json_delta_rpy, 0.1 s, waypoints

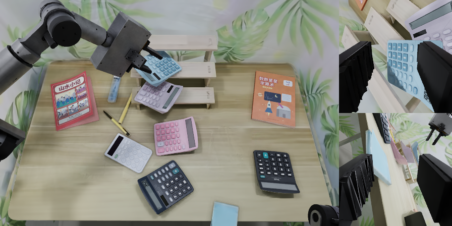R 104 -146 37, 75 66 -2, 25 -25 93, 43. L 573 120 230, 23 -60 -77, -49 61 -62, 42. Camera 118 81 779, 46 -2 -89, -2 -100 1

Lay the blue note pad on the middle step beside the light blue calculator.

{"right": {"position": {"x": -19.8, "y": 10.4, "z": -15.0}, "rotation": {"roll": -10.1, "pitch": -9.5, "yaw": -0.3}}, "left": {"position": {"x": 0.0, "y": 2.3, "z": -1.4}, "rotation": {"roll": 0.3, "pitch": 0.9, "yaw": 0.6}}}
